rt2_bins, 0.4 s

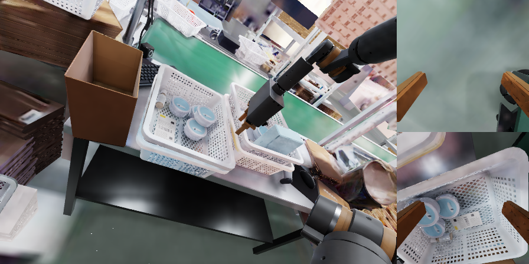R 470 -567 225, 6 1 -100, -51 86 -2, 72. L 269 411 -401, 21 -1 -98, 0 -100 1, 72. Base. Head -49 54. Camera 330 -29 509, 33 -73 -60, -58 -66 48

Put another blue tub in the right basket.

0 128 128 128 128 128 128 0 128 128 128 128 128 128 0 143 124 128 128 128
